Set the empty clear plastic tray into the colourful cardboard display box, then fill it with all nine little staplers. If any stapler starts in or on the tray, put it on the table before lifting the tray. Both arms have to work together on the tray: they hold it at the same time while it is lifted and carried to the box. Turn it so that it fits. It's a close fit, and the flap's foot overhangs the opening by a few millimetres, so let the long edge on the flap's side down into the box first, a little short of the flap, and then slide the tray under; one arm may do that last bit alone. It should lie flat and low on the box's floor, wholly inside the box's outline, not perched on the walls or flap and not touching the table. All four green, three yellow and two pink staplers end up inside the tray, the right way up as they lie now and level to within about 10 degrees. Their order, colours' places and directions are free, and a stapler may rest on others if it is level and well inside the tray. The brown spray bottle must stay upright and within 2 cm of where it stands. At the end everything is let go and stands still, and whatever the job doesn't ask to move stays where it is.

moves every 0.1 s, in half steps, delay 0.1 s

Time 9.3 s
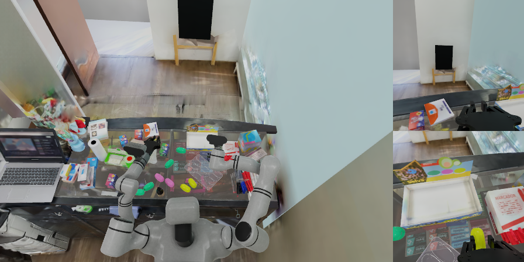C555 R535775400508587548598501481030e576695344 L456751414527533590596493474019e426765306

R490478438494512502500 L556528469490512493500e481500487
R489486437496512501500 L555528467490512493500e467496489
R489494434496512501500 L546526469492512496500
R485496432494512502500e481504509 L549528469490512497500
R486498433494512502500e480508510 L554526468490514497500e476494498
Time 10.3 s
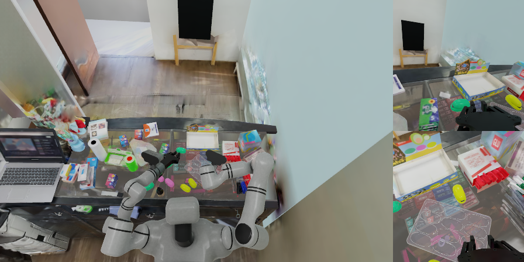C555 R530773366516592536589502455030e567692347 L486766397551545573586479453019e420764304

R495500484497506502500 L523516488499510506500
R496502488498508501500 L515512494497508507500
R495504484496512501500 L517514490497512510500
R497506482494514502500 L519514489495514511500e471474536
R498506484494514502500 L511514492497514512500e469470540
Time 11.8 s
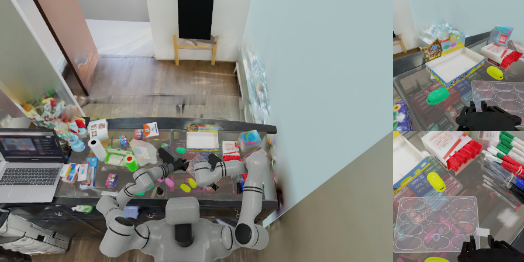C555 R528778358519596520572500430030e563695348 L495775392553564555573498432019e413752322

L500510500499506508500
L500506500
hold
hold
hold
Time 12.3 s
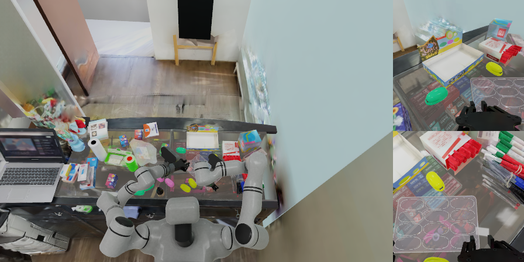C555 R528778358519596520572500430030e563695348 L495777392552567553572500430019e413751325

R498506501500500500487 L500506503
R498514501500500500487 L500514503
R500518500500500500492 L500516503
R500518500 L500516500
R499516498 L500516500
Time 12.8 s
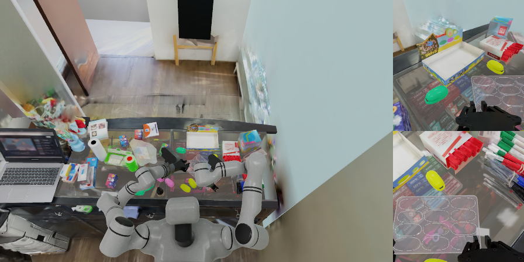C555 R528781358519596520572500431018e563697349 L495779392552567553571500430019e413752323

R499516498 L500516500
R500512497 L498510501
R500512497 L500510500
R500516500 L500512500
R500512500 L500510500
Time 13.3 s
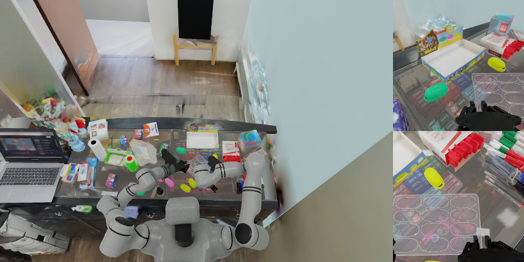C555 R528784358519596520572500431018e563698349 L495783392552567553571500430019e413753322

R500506497 L500504500
hold
hold
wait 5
R500502500500500500495
R500504500500500500495
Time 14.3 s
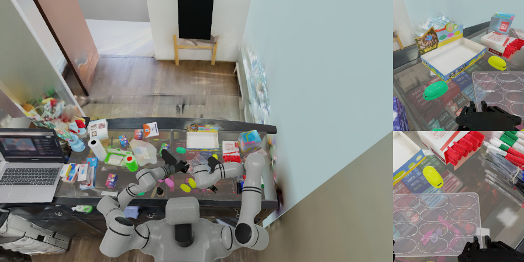C555 R528784358519596520572500430016e563699349 L495783392552567553572500430019e413754321

R500504500500500500494
R500502500500500500495
R500500500500500500495
R500500500500500500495
R500500500500500500495
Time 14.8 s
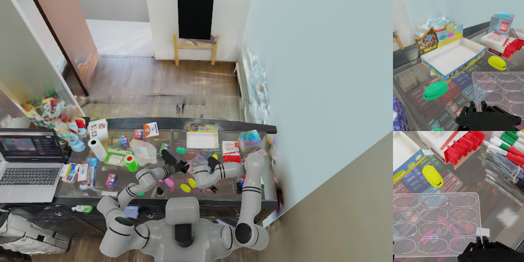C555 R528785358519596520572500430004e563700349 L495783392552567553572500430019e413754321

R500500500500500500495
hold
hold
hold
R500500500500500500507 L500502500500502500482
L500504500500502500482
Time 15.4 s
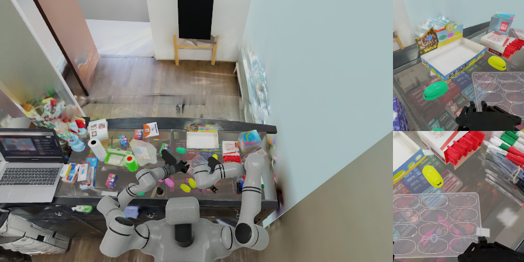C555 R528785358519596520572500430001e563699349 L496783392553566553571500429008e413753321

L497504500498500501492
L497504500
R500476500 L497480500
R500450500 L497454500
R504436512 L499436508503496500500
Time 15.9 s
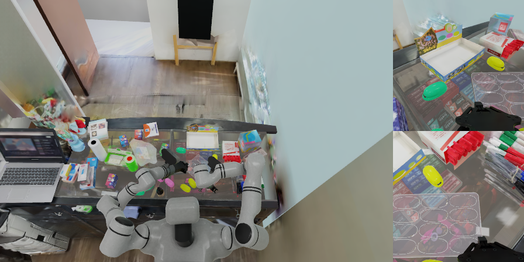C555 R528780358519596519572500431002e563697349 L495779391553567552571499430002e414751324

R506434518503496498500 L498436511503494500500
R511448536508490497500 L495450521501490502500
R517464554509482496500 L492464530501484502500
R519480563509480496500 L492482533501478502500
R520492565509480496500 L494494532500476503500
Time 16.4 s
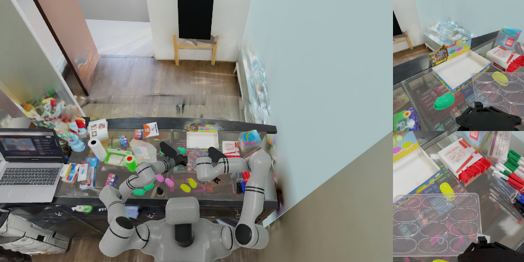C555 R530769368519594527581501441002e566691347 L494768397545567559580499440001e418746332

R520498565509480496500 L495498531497478502500
R520498565509478499500 L495498531497478502500
R521496566507478500500e539516492 L498498528497476502499
R521496566506480501500e537518490 L500498527495476504500
R518498566504480502500 L499496526494478505500
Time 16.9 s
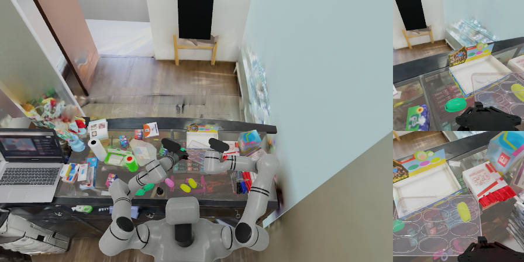C555 R534769385513592537592503461002e574693345 L492768405530570565592498460002e428742338

R518496566504480502500 L499496526494478505500
R516494563504484502500 L502496523492478503500
R515494558502484503500 L504496522491480504500
R513494552501486504500 L504496519491482504500
R513496545501490504500 L505498516492486503500
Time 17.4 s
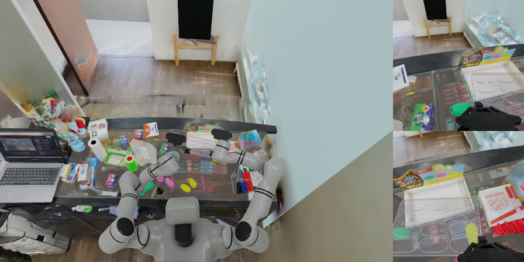C555 R537768400504591540598505480002e580695343 L492767411515576564598499479001e438735344

R511498539500490503500 L505500514492488503500e522462516
R509498540498490504500 L504500512492486503500e522460516
R506496535498492504500 L502496513495490504500
R504498526500496503500 L503498510494492502500
R504498522498496501500 L503500508494494502500
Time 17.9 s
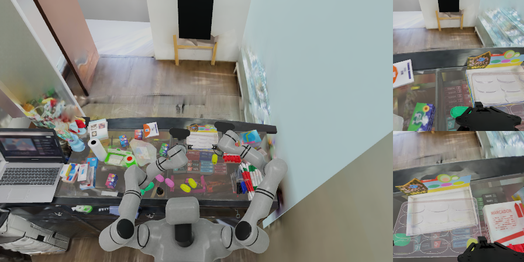C555 R539768409498592539599507489002e581696343 L492767415507579560599499490001e445728347

R504498519498496501500 L502498506496494501500
R504496519498496501500 L502498506496494501500
R504496519498496501500 L504500505496496501500
R503496518500496500500 L504500505496496501500
R503496518500496500500 L502500503494494502500
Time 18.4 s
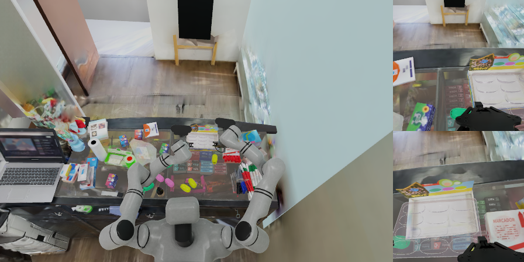C555 R539768413495593537600507494002e579697344 L493767417503582558600500495001e448725348

R504496512
R503496510500500503500 L501500502
R503496515500498503500 L501500504497496500500
R502496513
R502496513500498500500 L501500502496496501500
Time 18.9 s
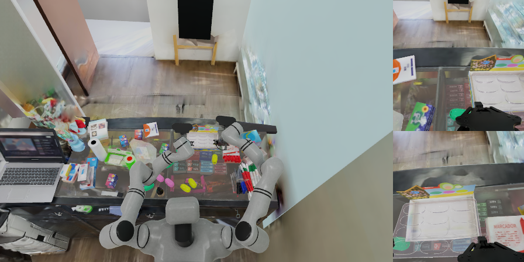C555 R540768415493593536600509496002e578698344 L493767418501583556600500498001e451722348

R502496516500496500500 L502500503496496501500
R502496513 L502498503
R500496507 Le498486504
R501496504 Le497488502
R501496504
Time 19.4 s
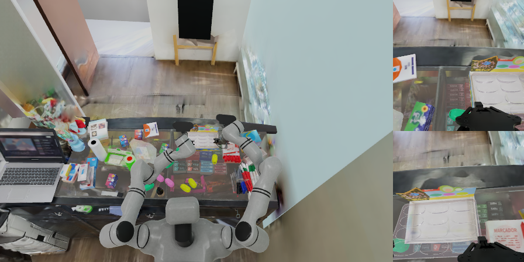C555 R540768417493593535600509497002e576698345 L493767418500584554600500500001e452719349

R501496504
R501496504
R501496504
hold
hold
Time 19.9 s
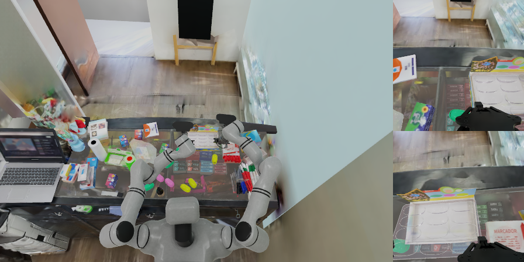C555 R540767417493593535600509497002e576698345 L493767419500584555600500500001e452719349

hold
R499512506494500499500 L499514506494500499500
R500524510492500499500 L499528513489502498500
R498528504493502500500 L497528510493500500500
R497526500 L498522504
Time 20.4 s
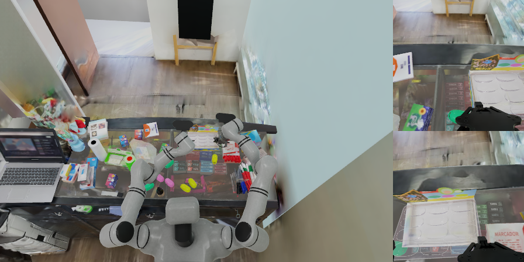C555 R540771419493594532600508497002e573699346 L493771420501586550600500499002e453719349

R500524497 L498520501
R499522496500500500507 L500520500
R500518500 L501516504
R501516504 L499514508
R499512508 L498508514
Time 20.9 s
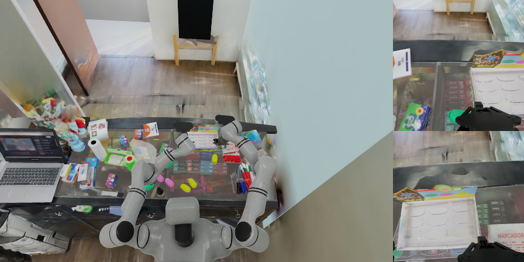C555 R540775420493594533600508497002e572701347 L493775421500586550600500499002e453720348

R498506511 L499504516
R499502508 L498500511
R497504507 L498500511
R499504508 L498500514
R499502506 L498498511
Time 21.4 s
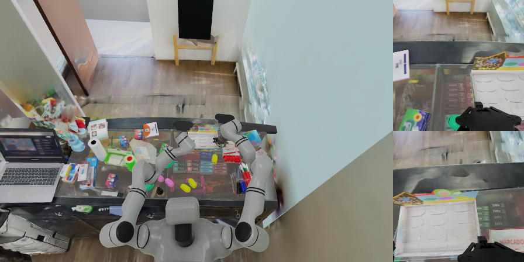C555 R540776423493594532600508497002e570702348 L494776423501586550600500499002e454720348

R498508501503500500500 L499504506506500498499
R499514498507500500500 L498510504510500500499
R501516494507500500500 L500512500507500500499
R502508496 L503506500
R502504496
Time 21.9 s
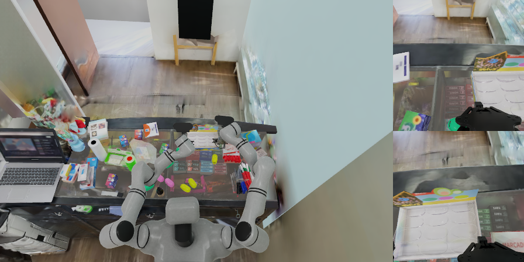C555 R540777423493593537600508497002e572703347 L493777424500584554600500499002e452722348

R502502496
R500502497
R500504497
R500504497
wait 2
R499500498497500500527 L500498500500500500530
R499496498497500500527 L500496500500500500530
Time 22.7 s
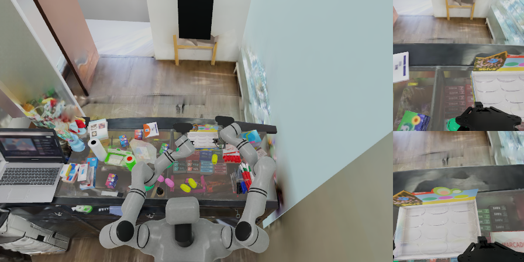C555 R541778423494593536600508496011e573703347 L493778424501584554600500499009e452722348

R497492500500498500518 L500490500500500500521
R497490500 L500486500
R500478500 L500474503
R498466501 L500464503
R497460502 L499458506
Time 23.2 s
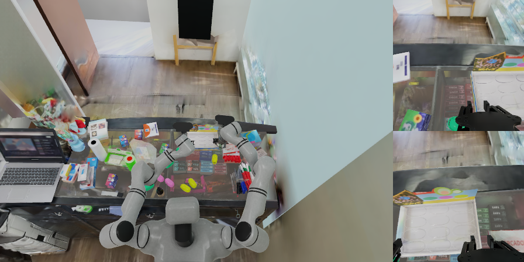C555 R540774423494593536600508497029e572701347 L493774424501584554600500499030e453721348

R498460501 L499458506
R498474501 L500472503
R500488503 L500486503
L498496501
L500496503
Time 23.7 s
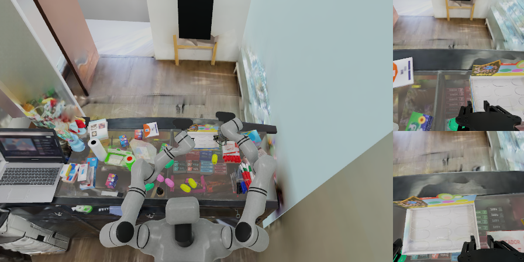C555 R541769423494593536600508497029e571699347 L493769424501584554600500499030e453718349

L500496503
L500496503
L500496503
hold
hold
hold
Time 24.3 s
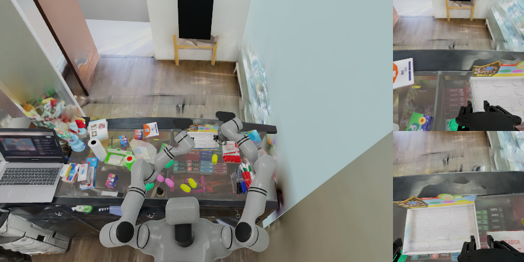C555 R540769423494593536600508497029e572699347 L493769424501584554600500499030e451717349

hold
R475502486501494502500 L479486505503506500500
R452502471504488502500 L455474510504510499500
R441504464504484502500 L437472516503508500500
R447502464503484500500 L435472515502508499500
R445502466504484502500 L439468515503508498500
R444502467504486502500 L435468515504508499500
